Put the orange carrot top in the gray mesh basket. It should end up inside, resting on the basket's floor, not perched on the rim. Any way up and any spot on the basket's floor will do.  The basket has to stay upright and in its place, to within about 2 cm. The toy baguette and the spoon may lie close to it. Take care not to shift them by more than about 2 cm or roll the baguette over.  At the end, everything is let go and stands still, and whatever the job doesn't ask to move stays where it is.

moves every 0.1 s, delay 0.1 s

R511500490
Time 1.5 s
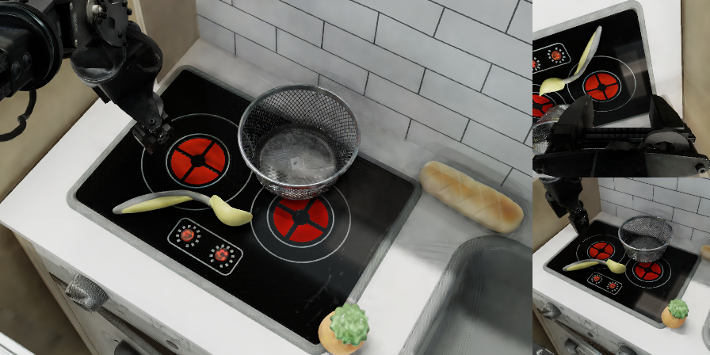C559 R473629341510597520433492574056

R522497483501500499500
R526497480
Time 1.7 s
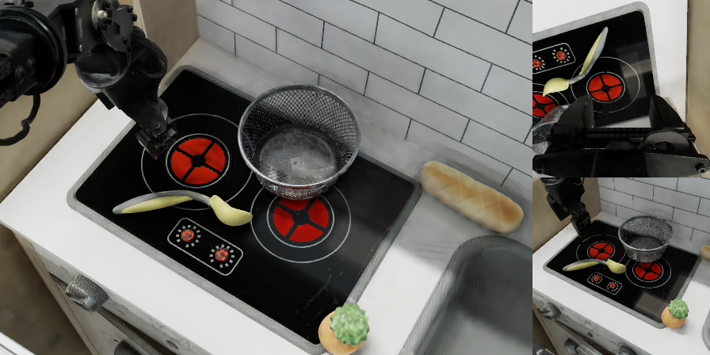C559 R478629336511598518433494574056

R525495482502501499500
R527496480501501499500
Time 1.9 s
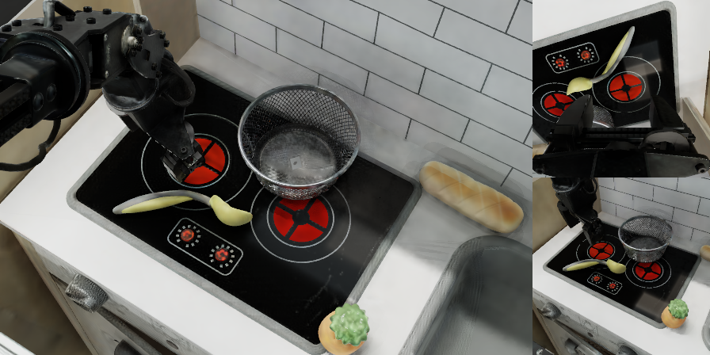C559 R481629333511598517432495573056

R525495482
R524496481502502499500
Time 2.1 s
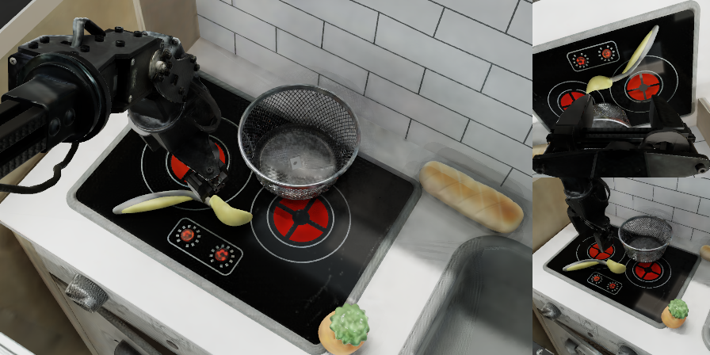C559 R487629327511598516432495573056

R525497479
R524497481501502498500
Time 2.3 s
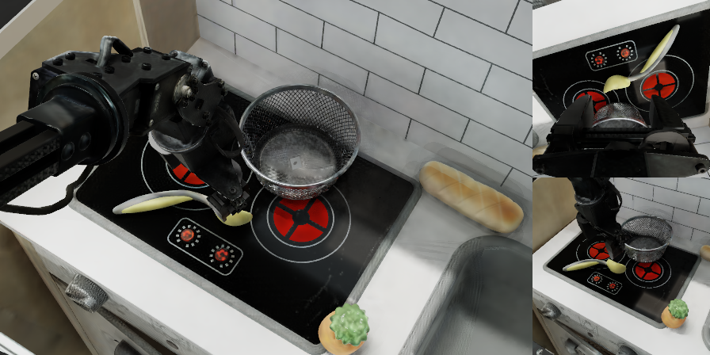C559 R491630322510598515432496574056

R525498481501502498500
R527499479
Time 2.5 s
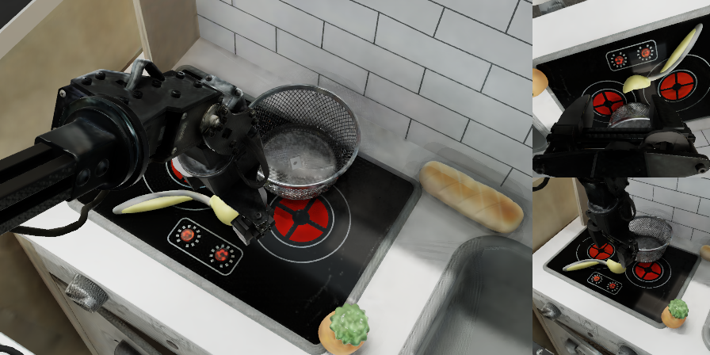C559 R495630319511598514432497573056

R525499480501502498500
R526499480501502497500
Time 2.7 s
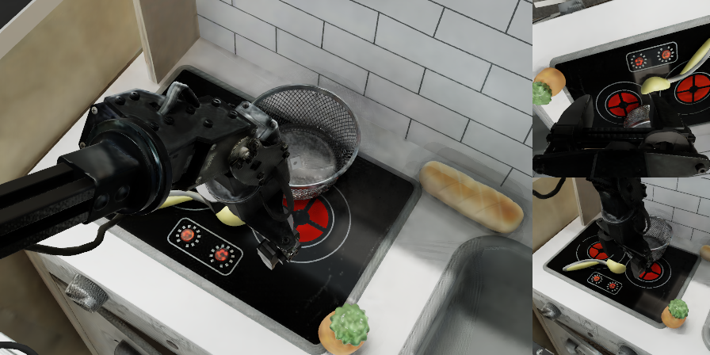C559 R499631314510599513433497574056

R527500480501501497500
R526501481501503498500
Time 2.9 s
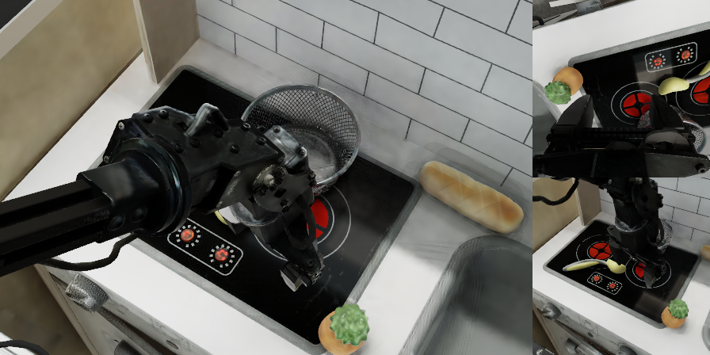C559 R505631309512599513432499573056

R522501485501502497500
R519503488501502498500
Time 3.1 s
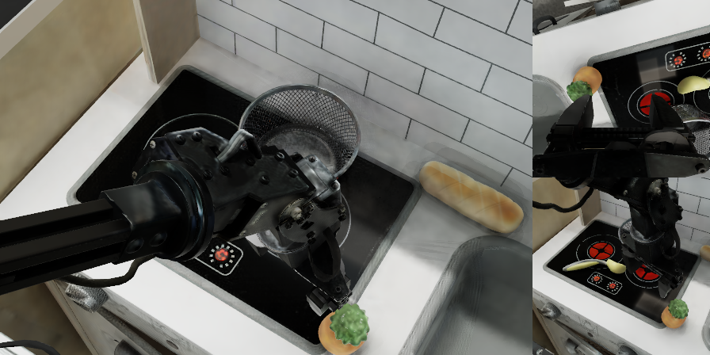C559 R508632305512599512432499573056

R516502490
R514501493501501498500
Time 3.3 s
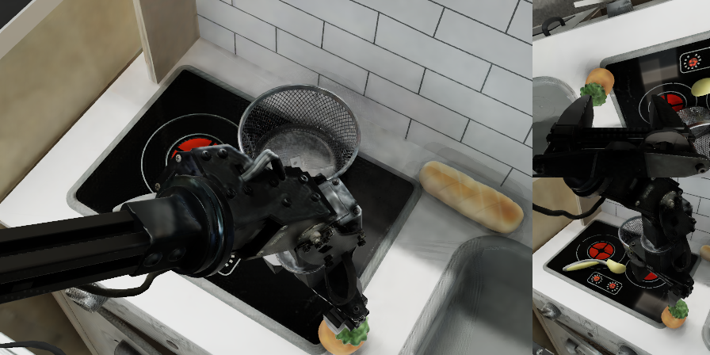C559 R510633303511599511432499574056

R511499497502501497500
R510500499502501497500
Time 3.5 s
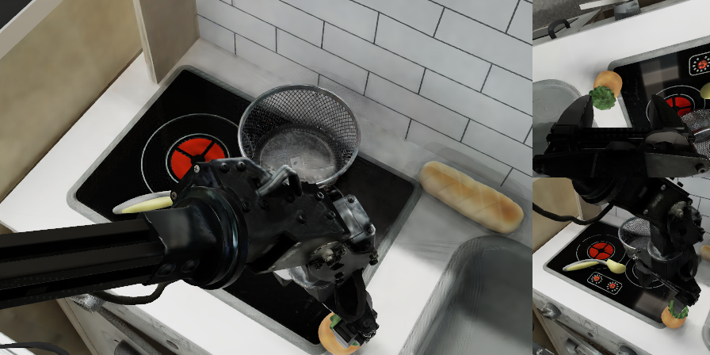C559 R511634302512599511432500574056

R509500499502501497500
R510501499502501498500
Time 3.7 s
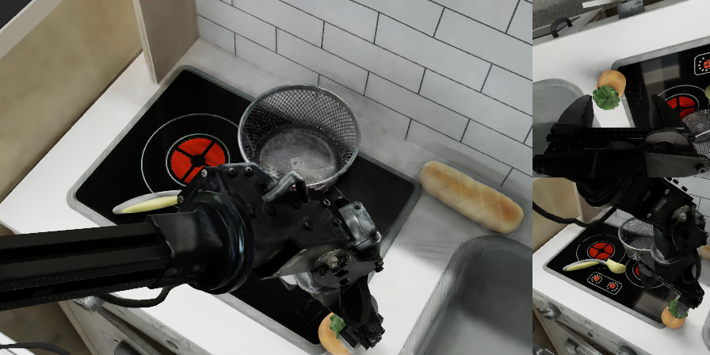C559 R512634301512599511432500574056

R510501499
R510501499502501497500
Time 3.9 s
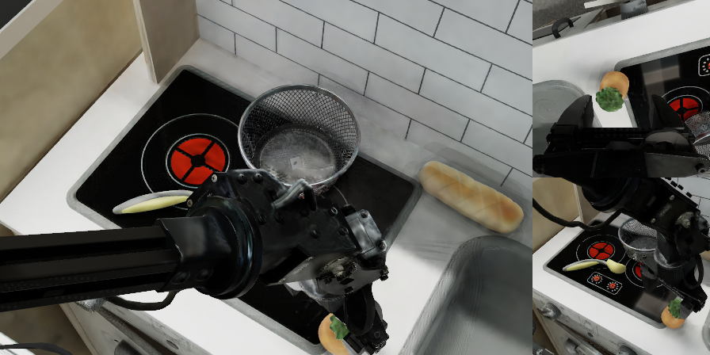C559 R513636300511599511433499574056

R509500499502501497500
R507499500
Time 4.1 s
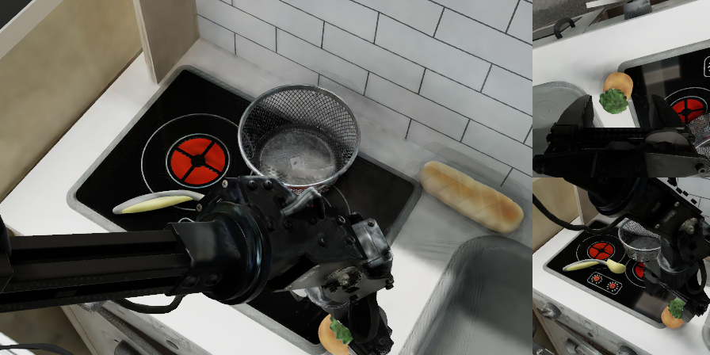C559 R514636300511599511433499574056

R506497501
R505497503502500497500
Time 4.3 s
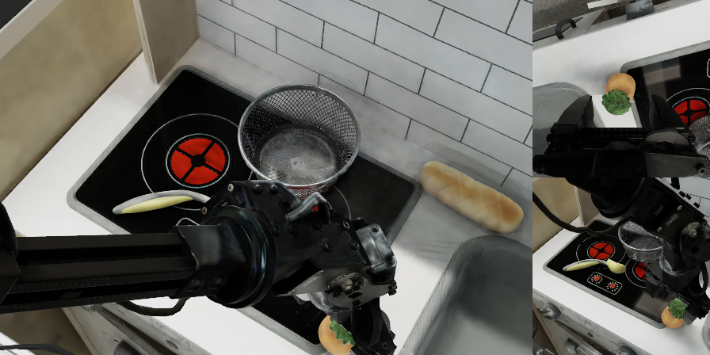C559 R514636300511599511433499574056

R505497503
R505497503
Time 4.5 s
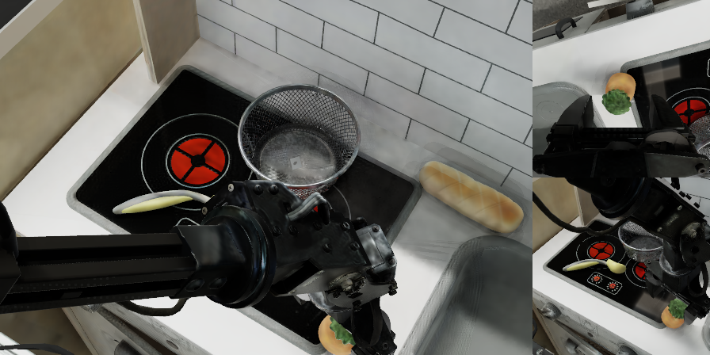C559 R514636300512599512433499574056

R505496503
R503497501
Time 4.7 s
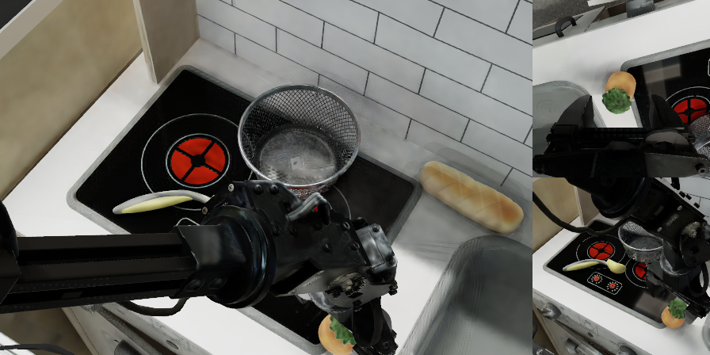C559 R514636300512599512433499574056

R503498501
R503498501
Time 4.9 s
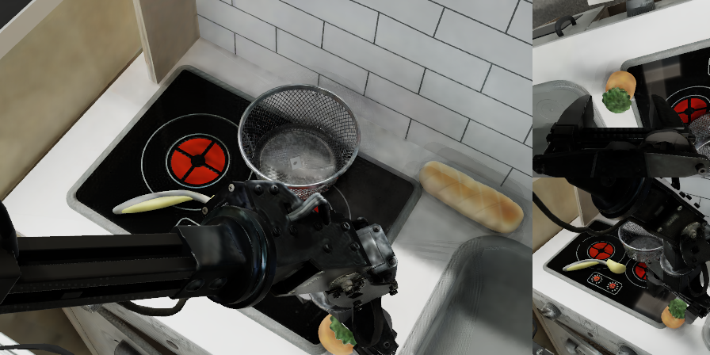C559 R514636300513598512433499574056

R502498500
R501498501
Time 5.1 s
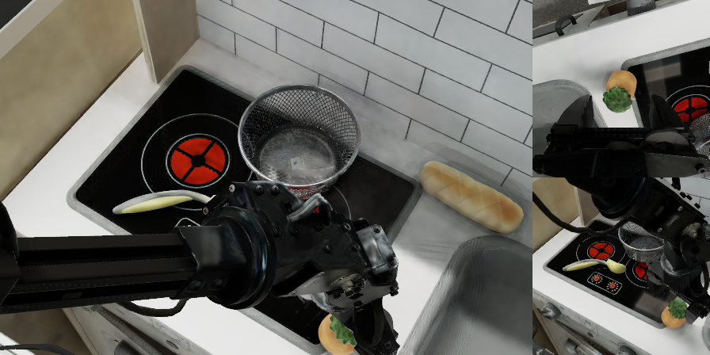C559 R515636300513598512433499574056

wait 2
R501506501
R502511502
R501513502
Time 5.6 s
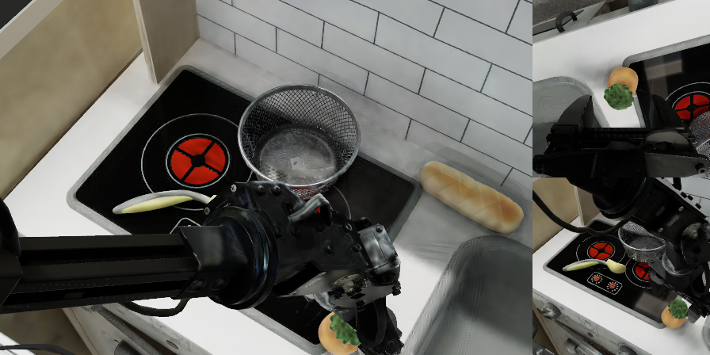C559 R516637300515598513433500574056

R500512501
R499511501
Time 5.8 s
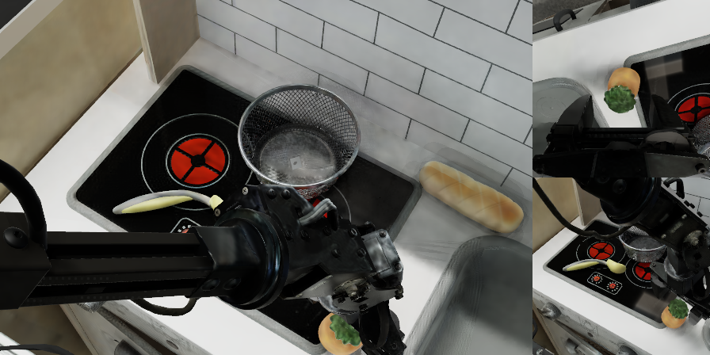C559 R517639301515598513433500574056

R498510500
R498509501
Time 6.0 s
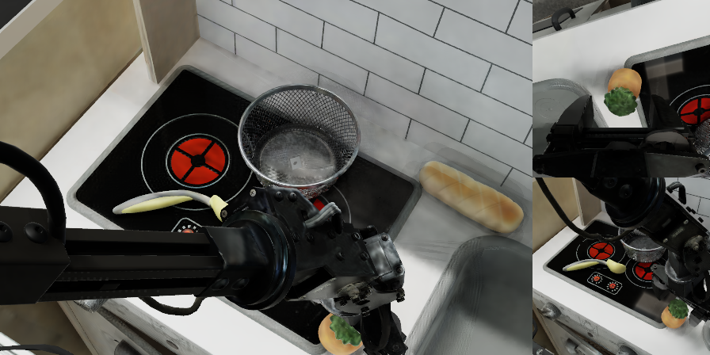C559 R517641301515598513433500575056

R498509501
R498507501
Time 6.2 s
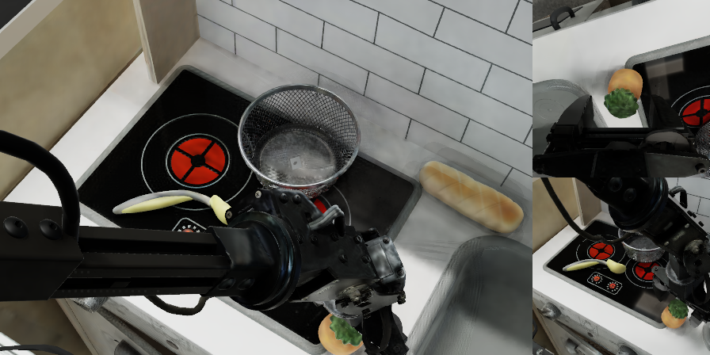C559 R518642301515598513434500575056

R497505500
R498502500
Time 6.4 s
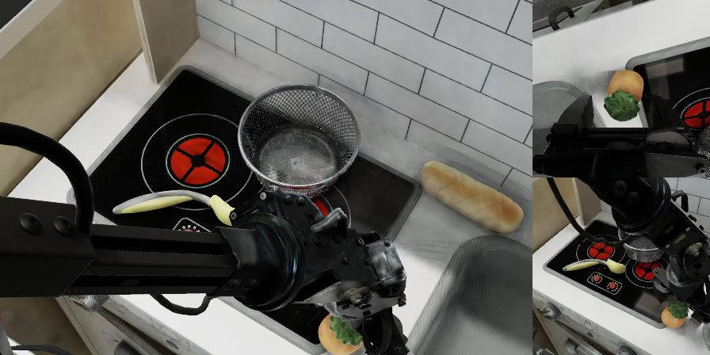C559 R518642301515598513433500575056

R497503500
R497503500
R498502500
R498502500
R498501500
hold
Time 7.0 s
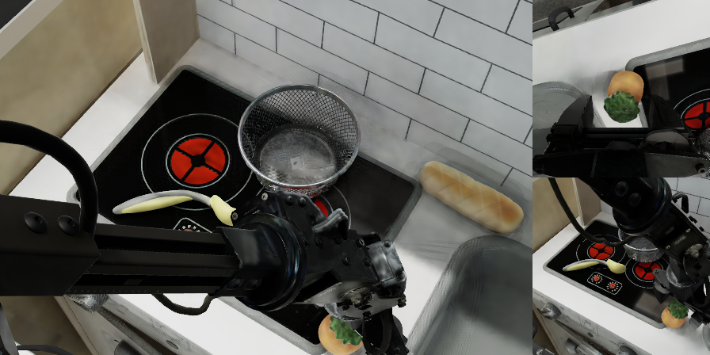C559 R518643301515598513433500575056

hold
R500500500500500501460
R499501500500500501460
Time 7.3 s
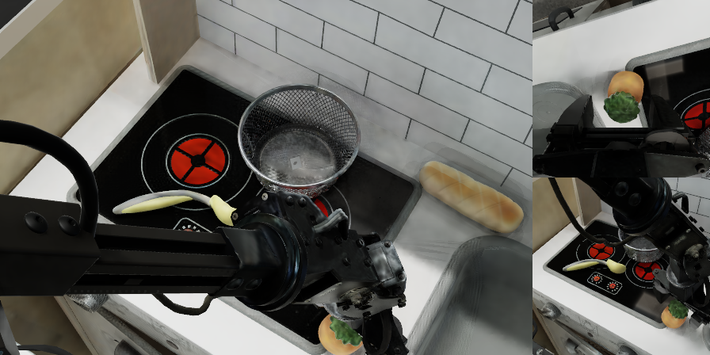C559 R517643301515598514433500575043

R499501500499500500460
R499500500499500500469
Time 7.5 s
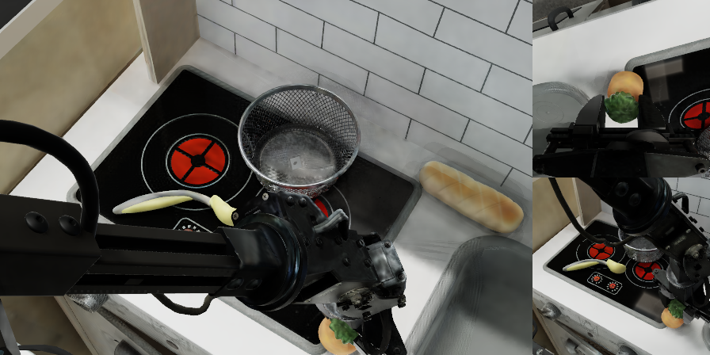C559 R517643301515598514433500574032

R500500499500500501469
R500500500500500500469
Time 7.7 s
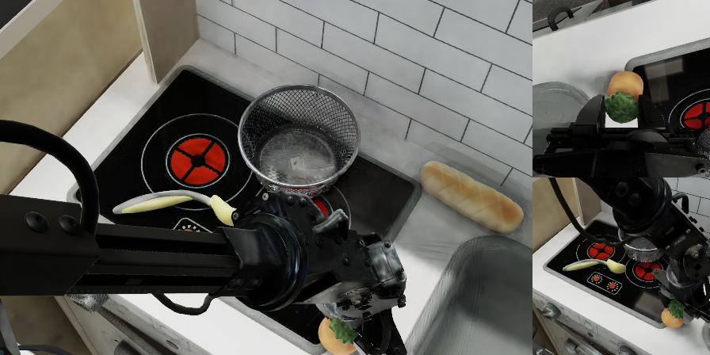C559 R517643301514598513434499575032

R500490501
R499479503
R498470510
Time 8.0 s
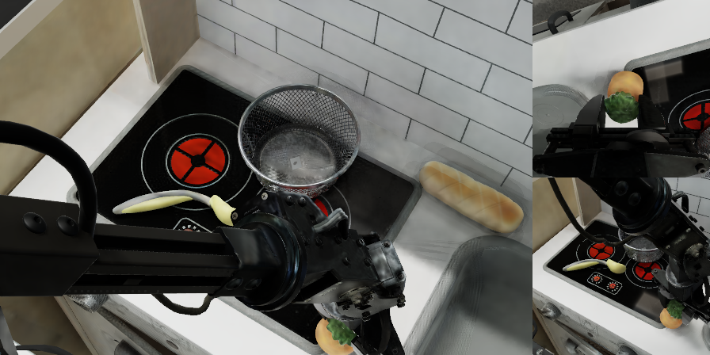C559 R516641300511599512434498575032

R499464519
R500475516501498497490
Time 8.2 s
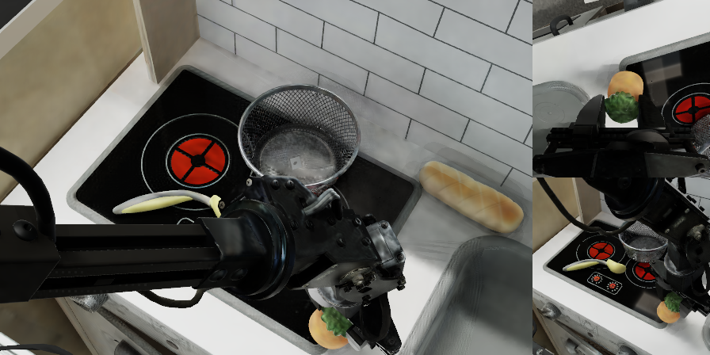C559 R515635303511599512435499576032

R501489508501498498490
R501496502
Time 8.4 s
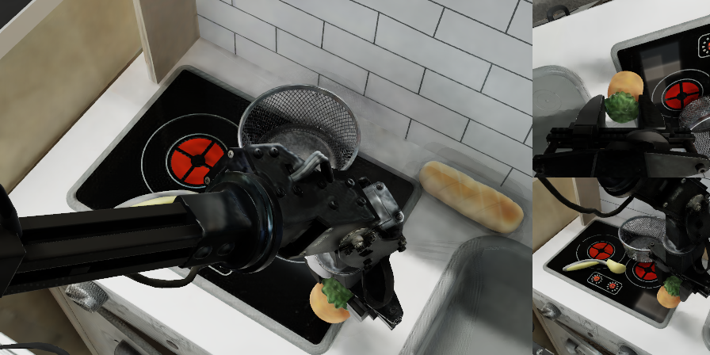C559 R515633305512599512434499575032

R502496502
R502496502
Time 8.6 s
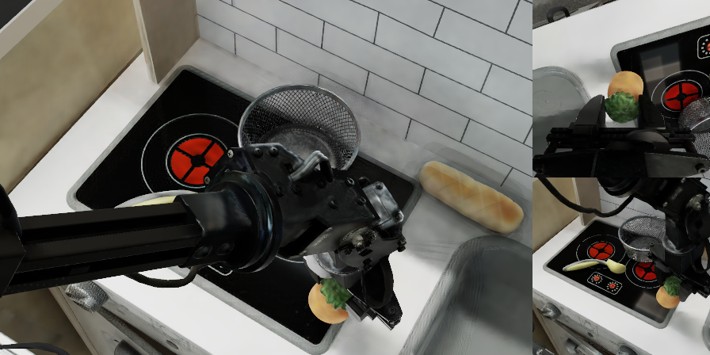C559 R515633305512599512434499575032

R502496502
R501498501
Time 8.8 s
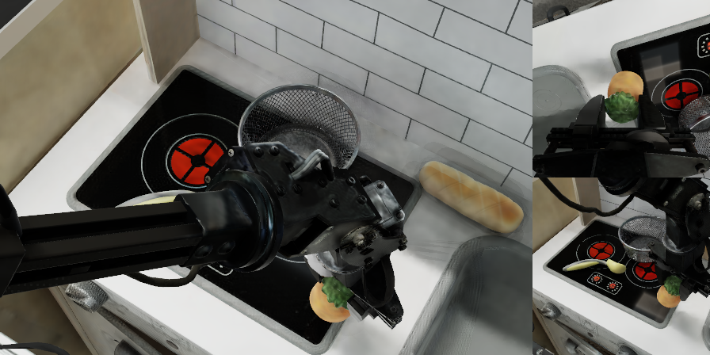C559 R515632305512598512434499575032

hold
R501498501
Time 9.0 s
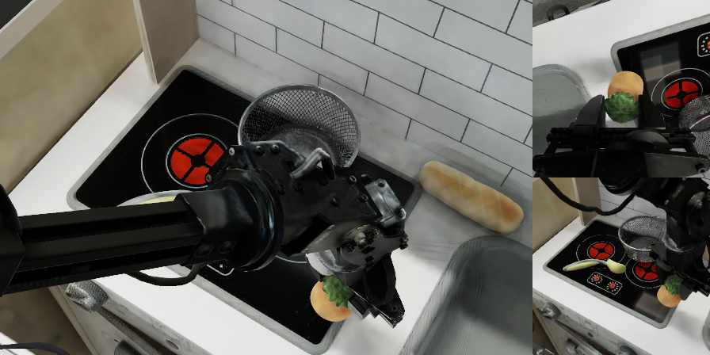C559 R516632305513598512434499575032

hold
hold
hold
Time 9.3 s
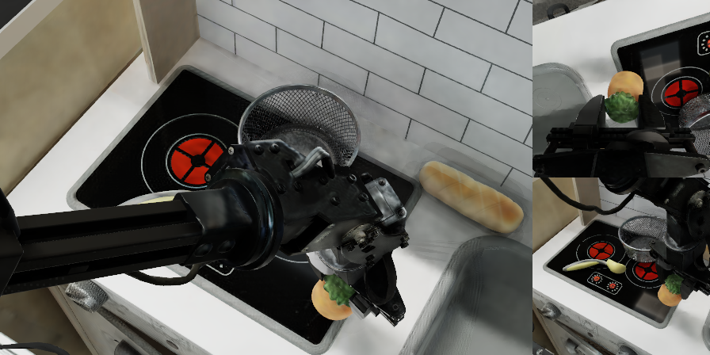C559 R515631306512599512434499575032

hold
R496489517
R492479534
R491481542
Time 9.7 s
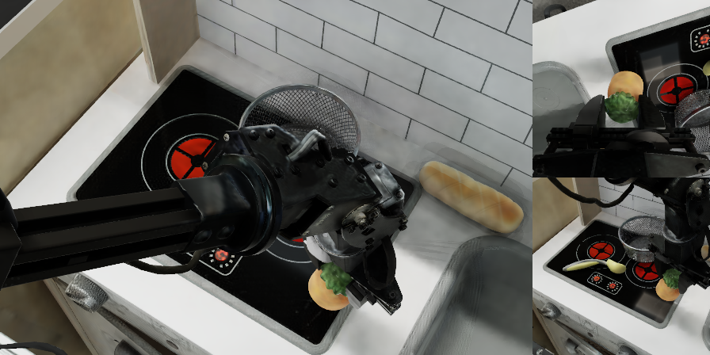C559 R515628311512599512434499575028

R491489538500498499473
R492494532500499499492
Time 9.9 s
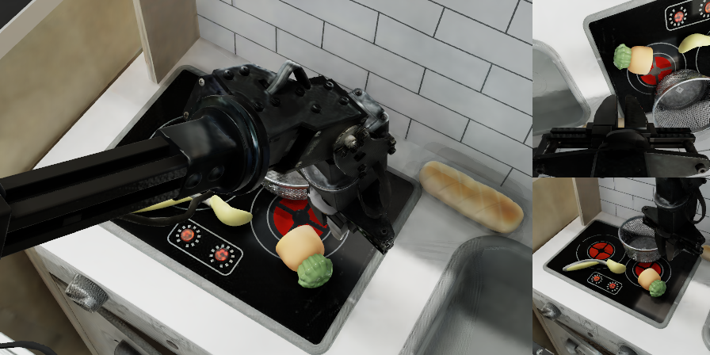C559 R513624321515598513434500575000

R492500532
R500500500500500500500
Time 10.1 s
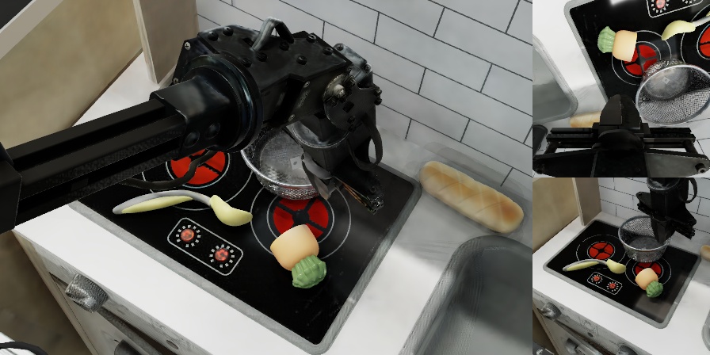C559 R512623326515598514434500575000

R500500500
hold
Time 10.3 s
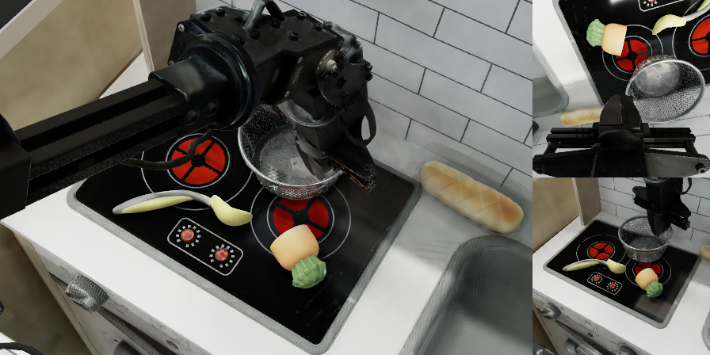C559 R512623325515598514433500574000

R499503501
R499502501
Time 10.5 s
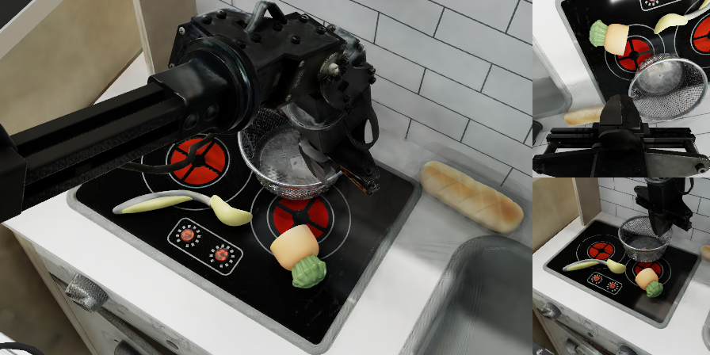C559 R512623326515598514433500575000

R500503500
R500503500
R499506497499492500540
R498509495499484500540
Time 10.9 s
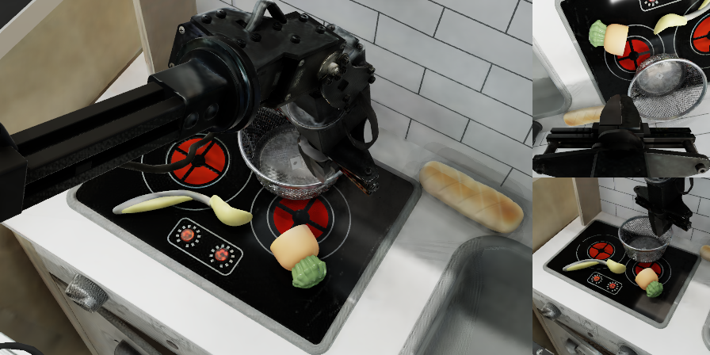C559 R512623326515598514427501568020

R498510492500482501540
R497511491500482501526
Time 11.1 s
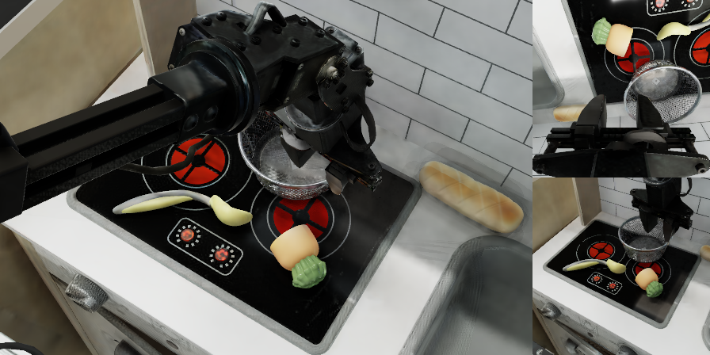C559 R510625325512598516417501556047

R500511490500483501513
R500511490500483501500
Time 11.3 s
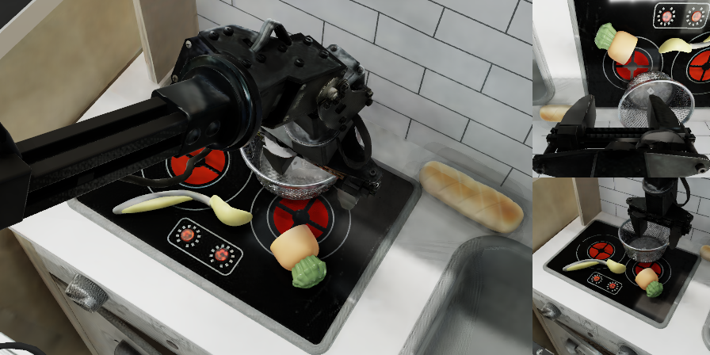C559 R510626324509598517411500546055

R499511490500483501500
R499511489500483501500
